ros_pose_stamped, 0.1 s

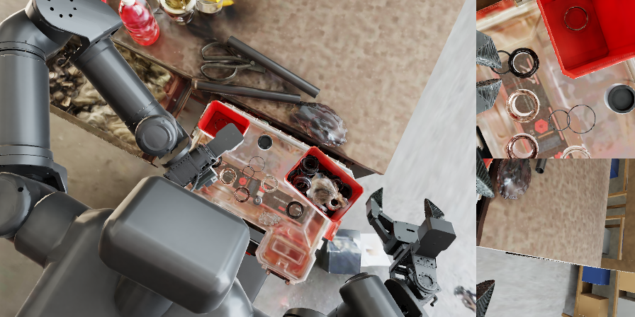R 378 -342 183, 78 21 -58, 27 -96 2, 95. L 203 72 34, 10 -4 -99, -37 -93 0, 15. Camera 148 -50 1061, 12 7 -99, 50 -87 0
right_pose: {position: {x: 0.3778, y: -0.3421, z: 0.1833}, orientation: {x: -0.882, y: -0.123, z: -0.452, w: 0.054}}
right_gripper: {position: 0.0946}
left_pose: {position: {x: 0.2030, y: 0.0723, z: 0.0339}, orientation: {x: 0.981, y: -0.189, z: 0.051, w: 0.009}}
left_gripper: {position: 0.0150}

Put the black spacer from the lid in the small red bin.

left_pose: {position: {x: 0.2038, y: 0.0720, z: 0.0319}, orientation: {x: 0.981, y: -0.187, z: 0.051, w: 0.010}}
left_gripper: {position: 0.0159}
